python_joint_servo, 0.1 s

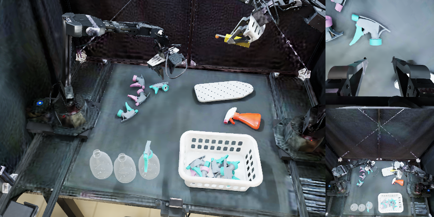R joints -18 -26 4 0 67 1, 102 -130 408, 21 67 -71, -95 30 0, 19. L joints 38 17 6 -11 61 86, 244 97 102, -7 -19 -98, 72 -69 9, 43. Camera -669 -1 900, 66 9 -75, 13 -99 0
right.servo_j([-0.308, -0.457, 0.066, -0.004, 1.166, 0.014])
right.gripper.move(0.019)
left.servo_j([0.665, 0.289, 0.106, -0.195, 1.064, 1.499])
left.gripper.move(0.043)

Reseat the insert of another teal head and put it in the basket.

right.gripper.move(0.000)
left.servo_j([0.728, 0.391, 0.086, -0.251, 1.091, 1.595])
left.gripper.move(0.045)
